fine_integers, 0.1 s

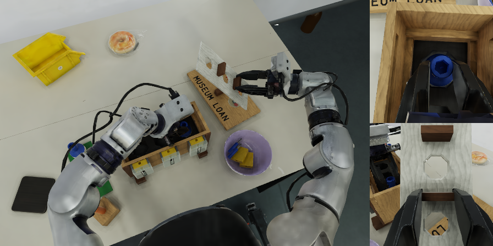R 360 -239 185, 49 85 -18, 87 -49 1, 32. L 332 -77 96, 6 -64 -76, -100 -9 0, 21. Camera 82 8 688, 40 -14 -91, -34 -94 0
36021,-23920,18472,-17410,-10235,-14598,3158,33212,-7732,9633,19061,-17410,6991,2075

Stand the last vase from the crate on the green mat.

36024,-23907,18476,-17391,-10246,-14586,0,33232,-7716,11095,19066,-17419,6992,1484
